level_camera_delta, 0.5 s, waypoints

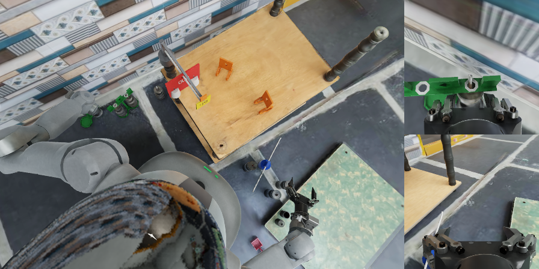R 450 1018 0, 36 57 74, 89 2 -45, 97. L -629 1156 411, -40 88 25, 51 -1 86, 51. Camera 1257, 0 98 21, 100 0 0

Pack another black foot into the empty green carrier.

L496504502517500529460
